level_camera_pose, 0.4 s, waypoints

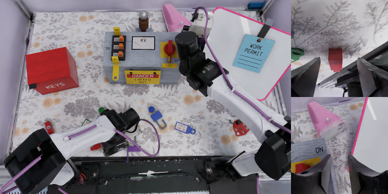R 164 657 430, 21 34 92, 98 -1 -22, 29. L -164 873 85, -16 98 -9, 44 -1 -90, 58. Camera 893, 0 95 31, 100 0 0
R541664357521534592598499478029 L459718271484598491544499410058

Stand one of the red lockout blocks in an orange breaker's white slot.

R541664357521534592598499478030 L459720272483598492544500410058
